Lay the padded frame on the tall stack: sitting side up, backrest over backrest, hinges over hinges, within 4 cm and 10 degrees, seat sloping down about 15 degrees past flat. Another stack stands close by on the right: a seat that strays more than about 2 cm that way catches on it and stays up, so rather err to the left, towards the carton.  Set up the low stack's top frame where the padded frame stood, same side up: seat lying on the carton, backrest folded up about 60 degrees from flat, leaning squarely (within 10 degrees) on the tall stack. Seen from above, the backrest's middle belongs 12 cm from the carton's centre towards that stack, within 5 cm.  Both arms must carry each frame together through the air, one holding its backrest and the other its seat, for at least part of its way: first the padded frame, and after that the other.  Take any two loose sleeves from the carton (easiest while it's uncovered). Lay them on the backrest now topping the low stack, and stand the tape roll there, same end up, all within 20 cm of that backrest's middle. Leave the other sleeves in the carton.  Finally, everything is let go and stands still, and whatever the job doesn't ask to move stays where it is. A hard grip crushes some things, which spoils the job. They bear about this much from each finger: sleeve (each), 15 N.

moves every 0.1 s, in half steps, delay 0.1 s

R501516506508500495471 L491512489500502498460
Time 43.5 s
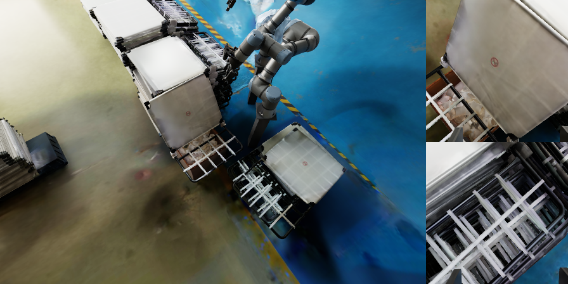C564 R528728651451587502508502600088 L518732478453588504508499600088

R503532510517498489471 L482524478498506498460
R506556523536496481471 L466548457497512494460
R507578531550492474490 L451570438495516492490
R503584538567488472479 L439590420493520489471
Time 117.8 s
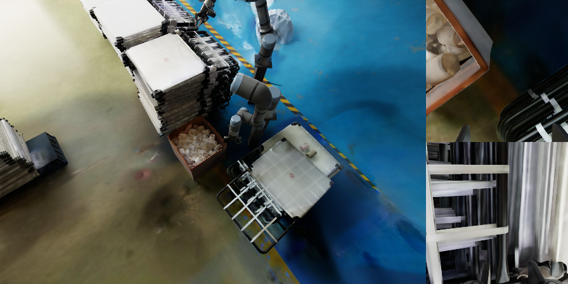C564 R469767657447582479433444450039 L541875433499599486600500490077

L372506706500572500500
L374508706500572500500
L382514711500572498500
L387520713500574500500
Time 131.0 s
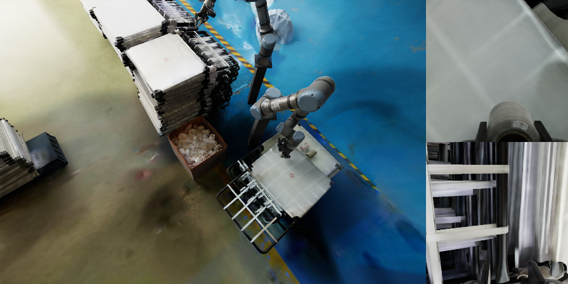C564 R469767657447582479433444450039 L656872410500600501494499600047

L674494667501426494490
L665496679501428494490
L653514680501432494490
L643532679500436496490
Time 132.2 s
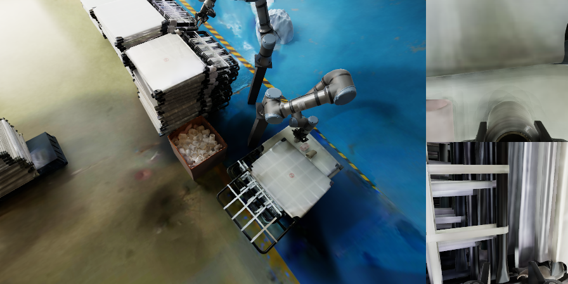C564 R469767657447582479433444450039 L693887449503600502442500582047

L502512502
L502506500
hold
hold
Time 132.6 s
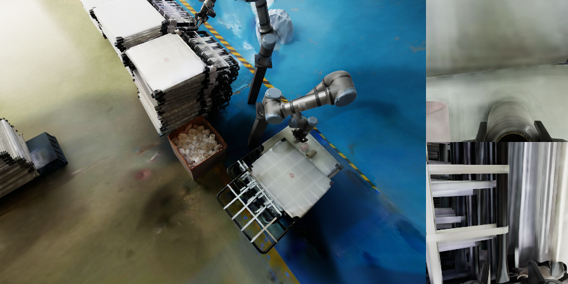C564 R469767657447582479433444450039 L693889449503600502442500582047

hold
hold
hold
L500498500500500500514
L500498500500502500514
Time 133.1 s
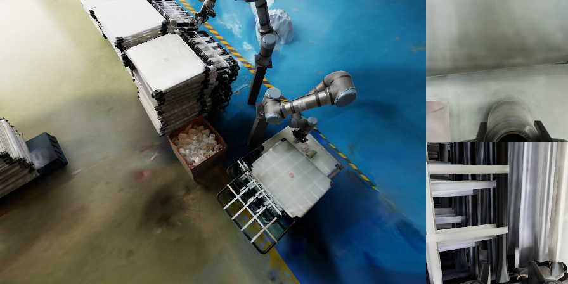C564 R469767657447582479433444450039 L693889449503600502442500582047

L498478500500502500514
L498456500500502500514
L487420487502504500511
L478392472502508500500
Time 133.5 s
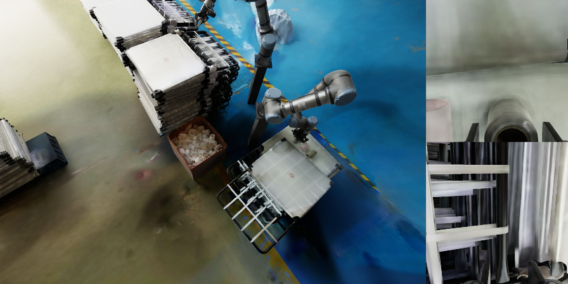C564 R469767657447582479433444450039 L693886449503600502443500582061

L451378434504520500500
L428374400504532500500
L405388367506542501500
L387404344508550501500
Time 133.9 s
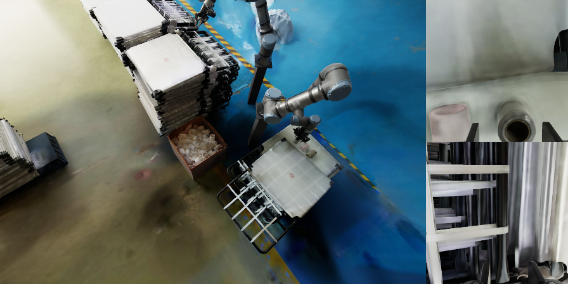C564 R469767657447582479433444450039 L686870438503600504453498588061

L376432329508556501500
L369452320508558501500
L367474316508560501500
L366488312508560501500
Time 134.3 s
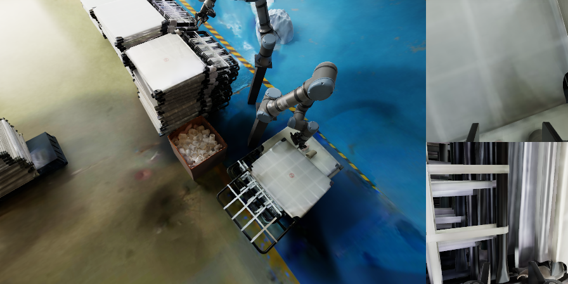C564 R469767657447582479433444450039 L671863416504600506475495597061

L364498312508560501500
L364504310508560501500
L362508310510560501500
L362508310510560501500
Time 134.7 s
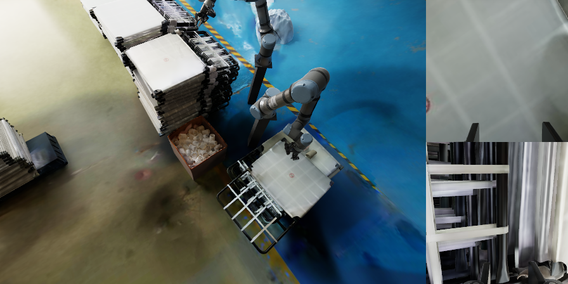C564 R469767657447582479433444450039 L657863396505600508497492600061

L360510309510560501500
L360510309510560501500
L360510309508560501500
L362510312508560501500
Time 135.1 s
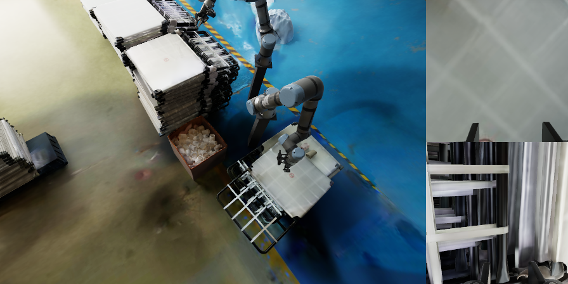C564 R469767657447582479433444450039 L641864373507599510522488597061

L362510312508560501500
L362510312510560501500
L364520312510560501500
L366530312510560501500
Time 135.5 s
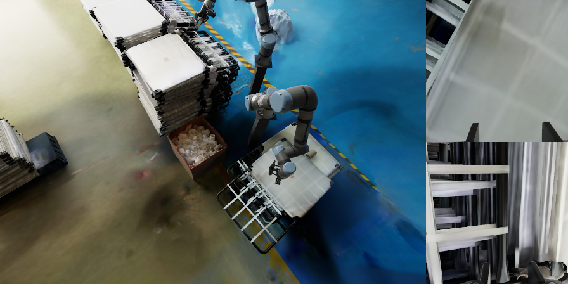C564 R469767657447582479433444450039 L623865347510599511548485586061

L371560320508558501500
L378588329508556501500
L394614352508550501500
L410632374506544501500
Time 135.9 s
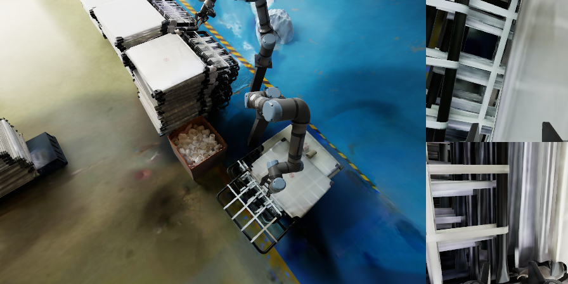C564 R469767657447582479433444450039 L608874326513598512567483572061

L432624404506534501500
L450612429504526500500
L468580455504516500500
L480552474502510500500
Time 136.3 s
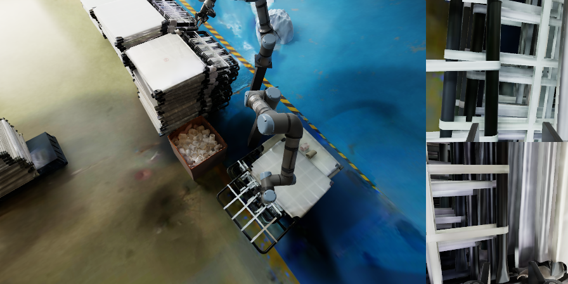C564 R469767657447582479433444450039 L602886316514598512575482564061

L489530487
L494516496
L498510498
L500506500
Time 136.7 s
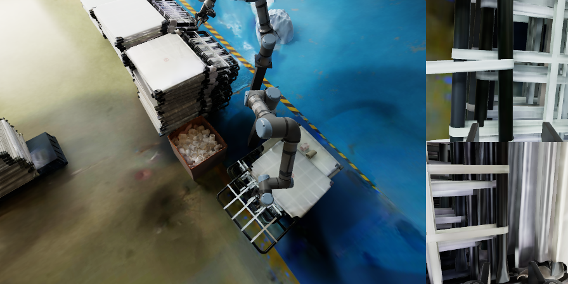C564 R469767657447582479433444450039 L601890315514598512576482562061

L500504500
hold
hold
hold
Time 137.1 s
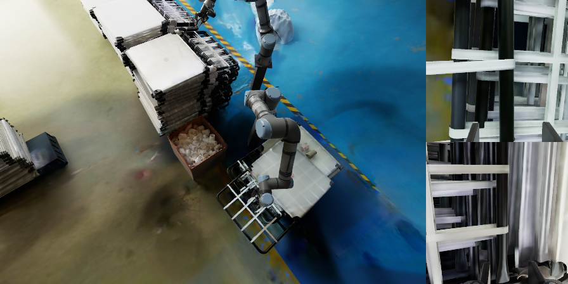C564 R469767657447582479433444450039 L601890315514598512576481562061

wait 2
L502508502500500500472
L502518502500500500472
L504536504500500500472
L506554504
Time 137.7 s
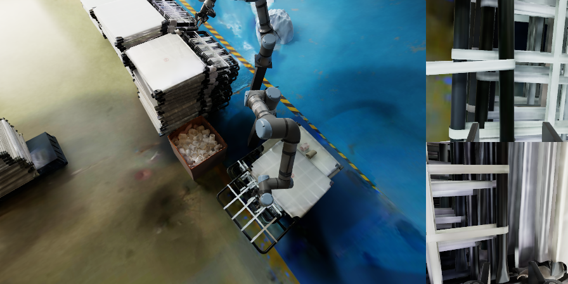C564 R469767657447582479433444450039 L601892315514598512576481562039

L508564505500500500487
L510570505
L510562505
L508556505
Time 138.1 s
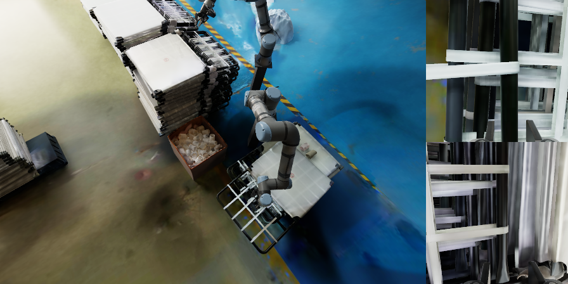C564 R469767657447582479433444450039 L601899316514598512576481562033

L508544505
L506538504
L506532503
L506528503
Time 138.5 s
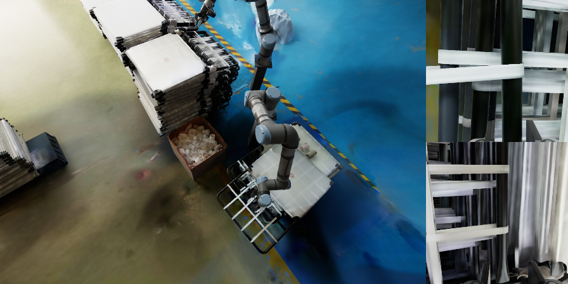C564 R469767657447582479433444450039 L602904316514598512576481562033

L506520501
L504514500
L504508500
L502504500
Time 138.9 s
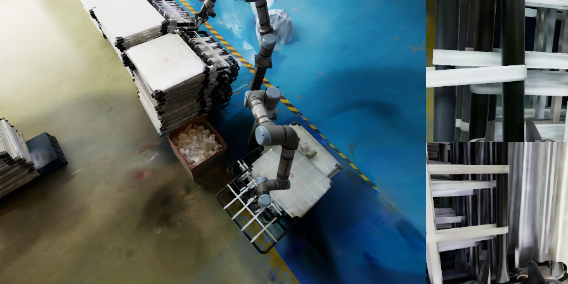C564 R469767657447582479433444450039 L602907317514598512576481562033

hold
hold
L502500500500500500468
L500498500500500500468
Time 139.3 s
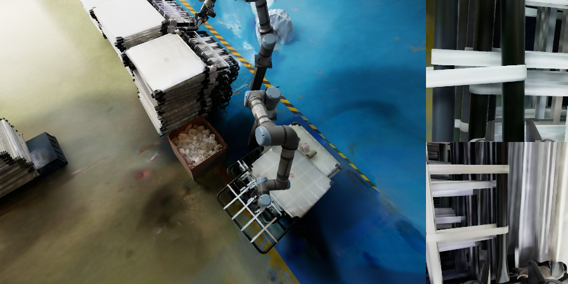C564 R469767657447582479433444450039 L602907317514598512576481562033

L500500500500500500468
hold
L498500498500500500481
L498500498500500500481
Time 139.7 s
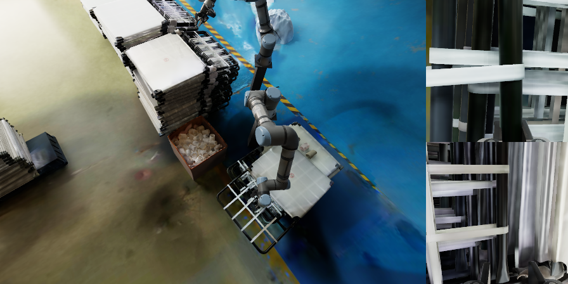C564 R469767657447582479433444450039 L603907317514598513576481562020

L498500498500500500481
hold
L498484498498500502490
L498470498496500504490
L498434498493500507490
L498398498489500511490
L500350496485500517490
L500314496482500521490
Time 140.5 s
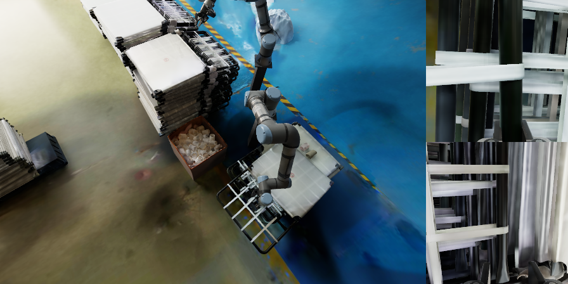C564 R469767657447582479433444450039 L602899317511599510577486562020

L502284498480500524490
L502266498478500526490
L504258500478500526490
L506254504478500524490
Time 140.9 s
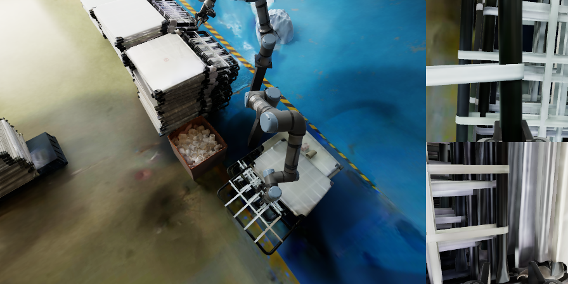C564 R469767657447582479433444450039 L603874317500600502577499563020

L513252509480500522490
L519252516480500520490
L528254522482500521490
L536254529482500521490
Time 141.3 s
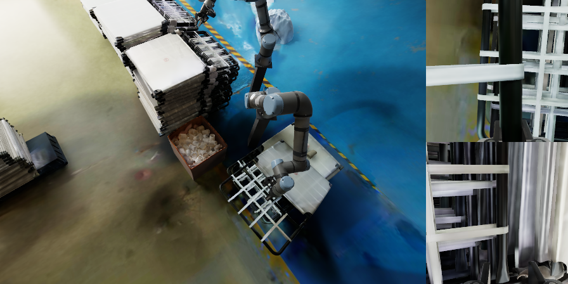C564 R469767657447582479433444450039 L604845318491599494577511563020

L541260536482500521490
L547266540482500521490
L552280547482500521490
L558292549482500519490
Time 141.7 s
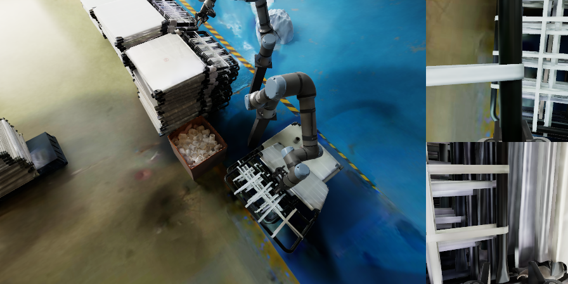C564 R469767657447582479433444450039 L610814322481597486575524562020

L566312554482500519490
L571328558482500519490
L571344560482498519490
L571354560484498519490
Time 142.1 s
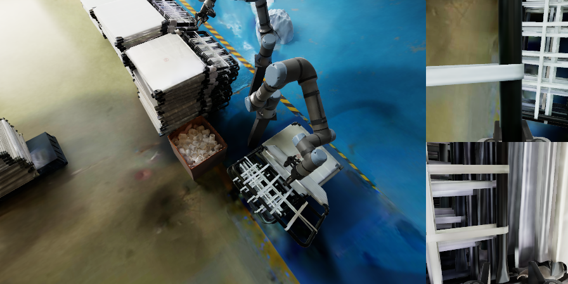C564 R469767657447582479433444450039 L618795328474595480573532560020

L559358557485496517490
L548358554485496517490
L520356550485492517490
L496354546485488515490
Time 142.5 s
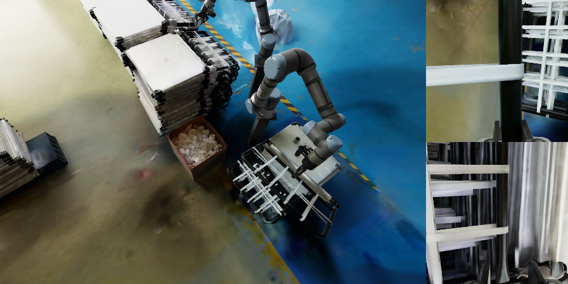C564 R469767657447582479433444450039 L624777336467591473569542559020

L462360549485478513490
L435370555487468511490
L396396563491458507490
L365420571494452505490
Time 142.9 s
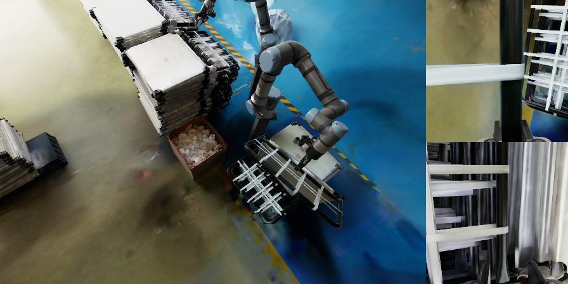C564 R469767657447582479433444450039 L618761342467588465559548565020

L333442572496448502490
L315456575496446500490
L297466577498442500490
L286472580498440500490
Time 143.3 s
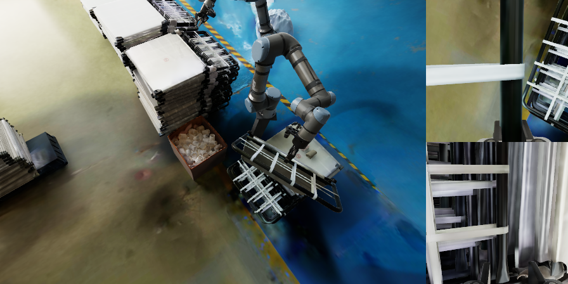C564 R469767657447582479433444450039 L599756349474587459546548575020

L282478584496440500490
L280480588496438502490
L281482594496438502490
L281484600496438502490
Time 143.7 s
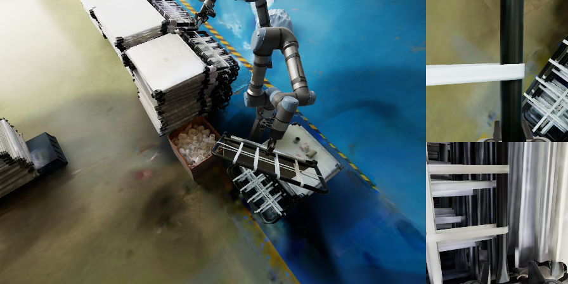C564 R469767657447582479433444450039 L570755361487588454523548585020

L282488604496436500490
L284490606496436500490
L284488606494434499490
L286490610496434500490
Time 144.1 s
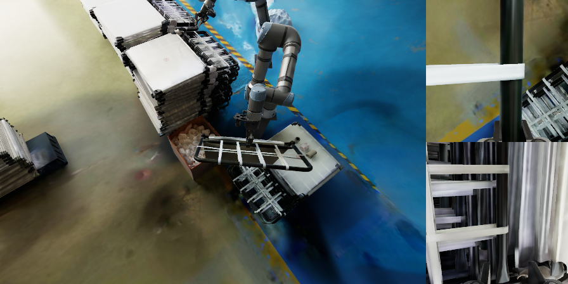C564 R469767657447582479433444450039 L547755372499588452503548588020

L287490616496436500490
L291490623496438500490
L300490635496440500490
L307490646496444500490
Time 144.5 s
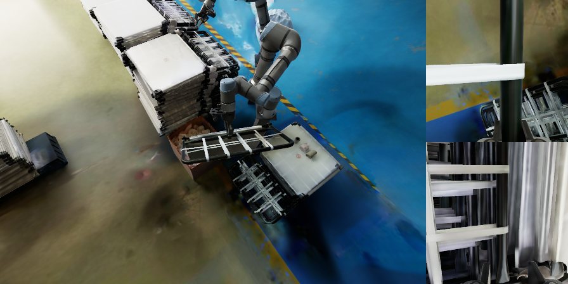C564 R469767657447582479433444450039 L521754385512588454479548585020

L325492664496450500490
L340494679496456500490
L355500692496462500490
L364506701496466500490
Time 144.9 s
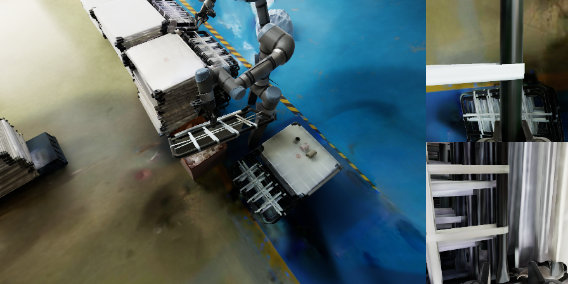C564 R469767657447582479433444450039 L498754408522587457461549578020

L370512704496470500490
L374520706496472500490
L385524695498478500490
L392526685498482500490
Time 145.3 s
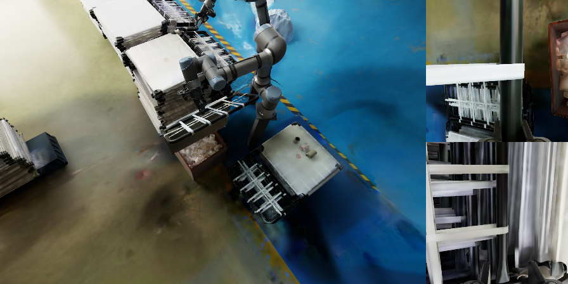C564 R469767657447582479433444450039 L482757432527587459452549573020

L413524653498488500490
L429520624498492500490
L453512584
L471506552
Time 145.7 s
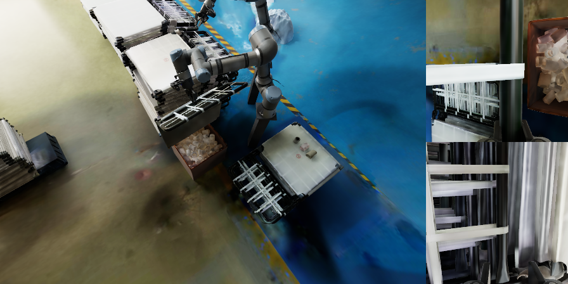C564 R469767657447582479433444450039 L473760447529587460449550571020

L486500527
L493498513
L497496506
L500494502
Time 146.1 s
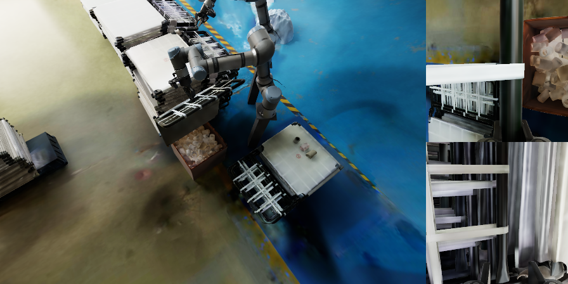C564 R469767657447582479433444450039 L472761451530587460449550570020

L500494500
L500496500
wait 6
R498500500 L511512485504500504490
R498500502 L520524472507502507490
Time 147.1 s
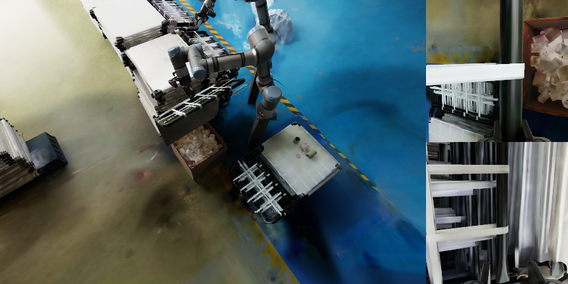C564 R469767657447582479433444450039 L472760451529587460449550570020

L541542441511502511490
L559554415513504513490
L580558386513504513490
L594560365513504513490
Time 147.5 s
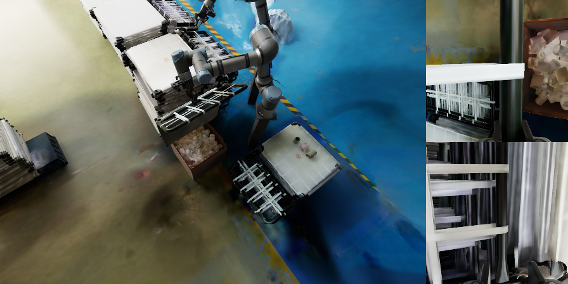C564 R468767658447582479433444450039 L478766441524590464448544573020

L603560354517502515490
L607562347521500518490
L610566345524500520490
L610570345528500520490
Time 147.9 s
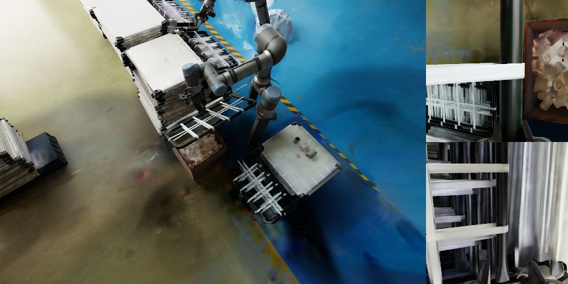C564 R468767658447582479433444450039 L491773423518594471445534577020

L608576345530500523490
L607582347530500523490
L603592350532500525490
L601600354532500525490
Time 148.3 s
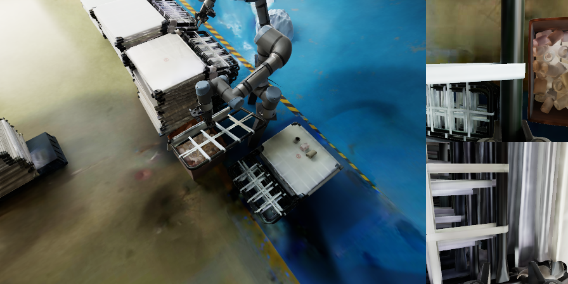C564 R468767658447582479433444450039 L502781407510598482443521580020

R498496476 L596610360534500525490
R496492453 L592620363534500527490
R494486409500498502500 L587632371536500527490
R491478373498496504500 L583642377536500527490
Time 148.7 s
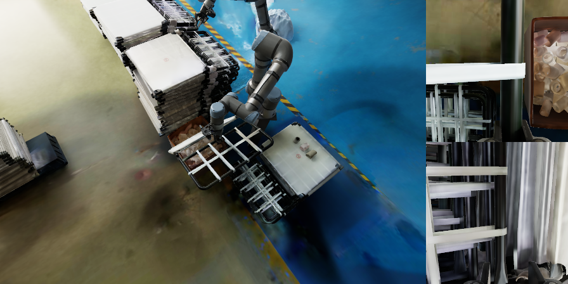C564 R468767654447582479433444450039 L514794390500600496442503581020

R492474335497496506500 L576654386538500527490
R496470309496494506500 L569662396538500529490
R504468294495494508500 L560674409540500529490
R510466284495494508500 L551682420540500529490
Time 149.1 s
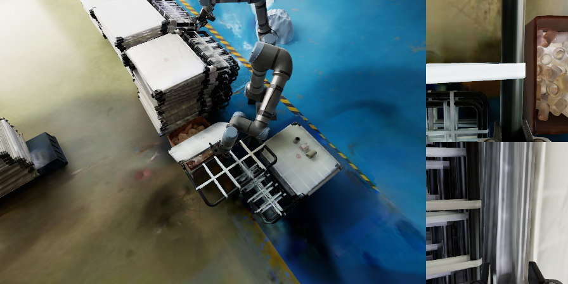C564 R467764634446581477436442450039 L523812376489599511443484580020

R519466281493494507500 L540688433540500529490
R525466279493494509500 L531696444540500529490
R535468280491492509500 L522700460540500529490
R543468281489492511500 L513704471540498529490
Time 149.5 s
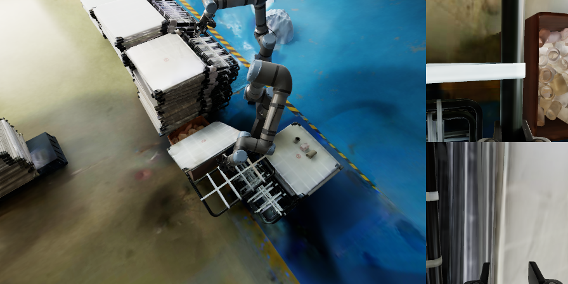C564 R469760608444578473439439450039 L528834367478594527446465576020

R553470282487492511500 L505700486538498529490
R561470284487492511500 L498694498538498527490
R571472285485490511500 L494670505532498525490
R578472288483490511500 L491646511526500520490
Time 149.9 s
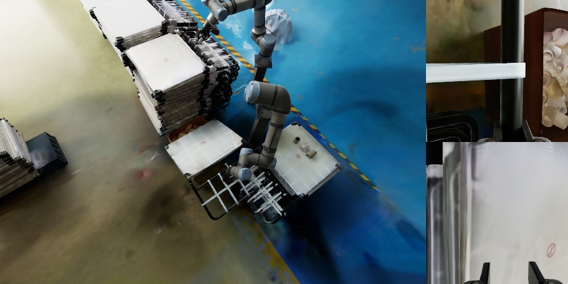C564 R475756582441574468444434451039 L528858365467585540450448570020

R586476291481490512500 L490626517521500516490
R594478295481490512500 L488610519515500511490
R602482298479490512500 L486600525508500505490
R607486300479488512500 L482594529500498500490
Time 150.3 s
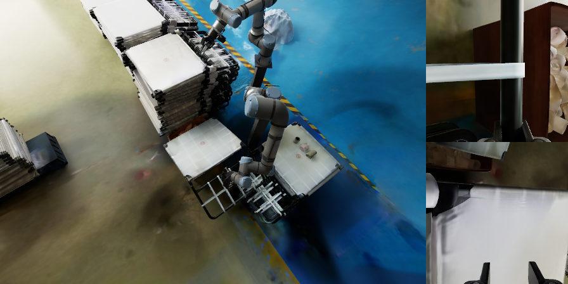C564 R487753553439568459450427454039 L527873367462580547454440565020

R613500305477488516500 L479588530491498493490
R615512307474490518500 L477584534485498489490
R591556323473492530500 L481582535481500484490
R566594337473496540500 L483580533479500482490
